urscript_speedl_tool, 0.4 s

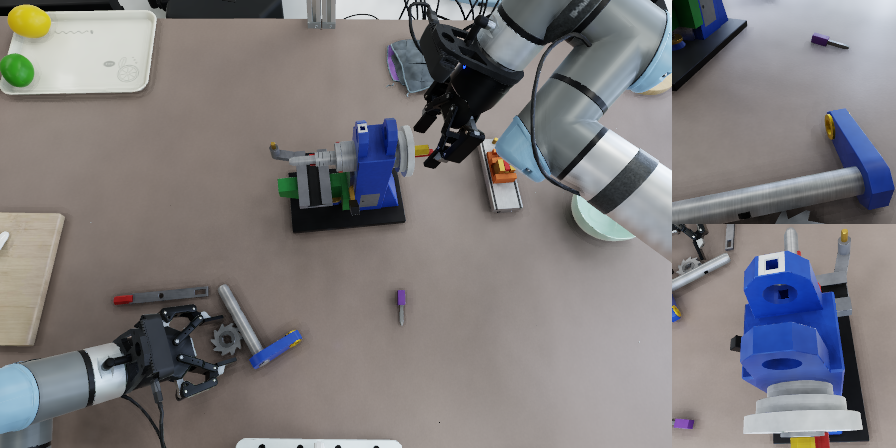R 149 596 349, -40 88 -24, -10 22 97, 73. L -177 759 67, 71 65 28, 37 0 -93, 72. Camera 774, 1 94 34, 100 -1 0

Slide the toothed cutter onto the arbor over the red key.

speedl(in_tool([0.000, 0.000, 0.000, 0.00, 0.00, 0.00]), a=5) # right
rq_move(46) # right
speedl(in_tool([0.000, 0.001, -0.001, 0.00, 0.00, 0.00]), a=5) # left
rq_move(46) # left
